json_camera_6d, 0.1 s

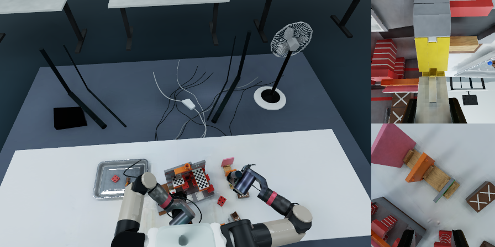R 289 343 1290, -1 27 96, 76 62 -16, 40. L -69 416 1286, -23 -19 95, -95 27 -18, 32. Camera 1426, -2 -57 -82
{"right": {"position": [0.289, 0.343, 1.290], "rotation": [0.645, -0.735, 0.210, 0.764, 0.624, -0.163], "gripper": 0.040}, "left": {"position": [-0.069, 0.416, 1.286], "rotation": [0.227, 0.943, 0.243, -0.945, 0.273, -0.178], "gripper": 0.032}}

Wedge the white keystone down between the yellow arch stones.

{"right": {"position": [0.289, 0.343, 1.291], "rotation": [0.645, -0.735, 0.209, 0.764, 0.624, -0.163], "gripper": 0.039}, "left": {"position": [-0.071, 0.417, 1.288], "rotation": [0.232, 0.942, 0.243, -0.943, 0.279, -0.180], "gripper": 0.000}}
